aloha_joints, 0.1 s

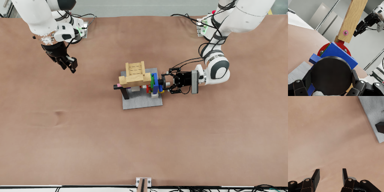R joints -15 -20 38 -135 7 126 -138, 456 -340 303, 16 -6 -99, 40 92 1, 48. L joints -18 29 -2 -131 -113 101 123, 466 116 169, 11 -99 -1, -77 -9 63, 77. Camera 827 30 932, -34 -2 -94, 0 100 -2
[-0.320, 0.513, -0.029, -2.283, -1.970, 1.757, 2.143, 0.86, -0.263, -0.349, 0.660, -2.358, 0.115, 2.207, -2.401, 0.54]

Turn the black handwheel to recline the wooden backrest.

[-0.321, 0.510, -0.029, -2.287, -1.971, 1.758, 2.143, 1.00, -0.263, -0.349, 0.660, -2.358, 0.115, 2.207, -2.401, 0.54]
